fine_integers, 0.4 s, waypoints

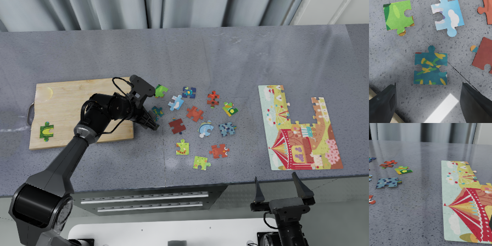R 171 -285 76, 99 5 -14, 6 -99 8, 104. L 399 90 63, 36 -34 -87, -66 -75 2, 61. Camera -1 4 859, 41 -4 -91, -3 -100 3
17071,-28511,7573,23505,1607,20461,10420,39940,8980,6307,26773,-10050,6957,6060

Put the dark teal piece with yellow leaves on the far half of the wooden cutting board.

17075,-28515,7576,23498,1612,20460,10420,40860,7590,6038,26514,-10730,7362,6186
